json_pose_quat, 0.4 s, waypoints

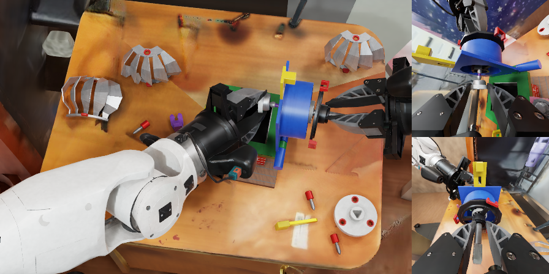R 445 -179 170, 19 83 -53, 97 -23 0, 21. L 470 -66 157, 63 -67 -38, -52 0 -85, 32. Camera 95 19 924, 39 -1 -92, -2 -100 0
{"right": {"position": [0.445, -0.179, 0.170], "rotation": [0.301, -0.685, -0.544, -0.381], "gripper": 0.021}, "left": {"position": [0.470, -0.066, 0.157], "rotation": [0.100, -0.450, 0.698, -0.548], "gripper": 0.032}}

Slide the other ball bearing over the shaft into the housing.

{"right": {"position": [0.445, -0.178, 0.171], "rotation": [0.302, -0.684, -0.544, -0.381], "gripper": 0.020}, "left": {"position": [0.465, -0.069, 0.159], "rotation": [0.096, -0.444, 0.702, -0.548], "gripper": 0.022}}
